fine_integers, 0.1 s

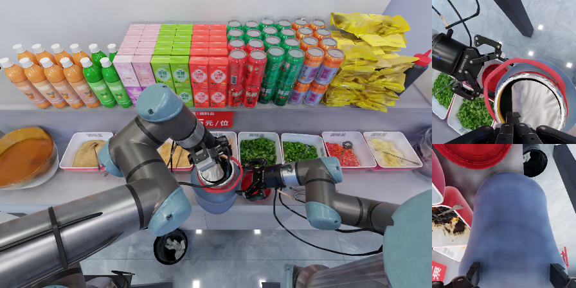R 365 -77 201, 14 80 -58, -98 17 0, 88. L 381 -1 334, 13 -36 -92, -32 87 -38, 2. Camera 73 2 882, 55 0 -83, 0 -100 0
36451,-7735,20074,-14764,17632,7665,8760,38098,-135,33365,-5260,29751,-5973,213

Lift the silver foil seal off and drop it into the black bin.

36455,-7735,20074,-14765,17643,7671,8760,38164,-115,34405,-5244,29722,-6015,10
